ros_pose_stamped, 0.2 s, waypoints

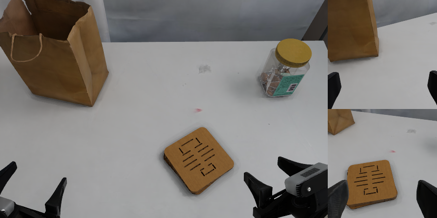R 199 -188 197, 77 43 -47, 44 -89 -10, 74. L 185 260 183, 94 -20 -28, -25 -96 -14, 100. Camera 5 0 721, 54 2 -84, 2 -100 -1
right_pose: {position: {x: 0.1988, y: -0.1880, z: 0.1970}, orientation: {x: -0.839, y: -0.168, z: -0.493, w: 0.157}}
right_gripper: {position: 0.0743}
left_pose: {position: {x: 0.1851, y: 0.2595, z: 0.1830}, orientation: {x: 0.789, y: -0.142, z: 0.598, w: 0.021}}
left_gripper: {position: 0.0998}

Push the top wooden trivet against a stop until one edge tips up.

right_pose: {position: {x: 0.2365, y: -0.1783, z: 0.1829}, orientation: {x: -0.882, y: -0.191, z: -0.417, w: 0.110}}
right_gripper: {position: 0.0542}
left_pose: {position: {x: 0.1917, y: 0.2341, z: 0.1876}, orientation: {x: 0.775, y: -0.248, z: 0.582, w: 0.006}}
left_gripper: {position: 0.0921}
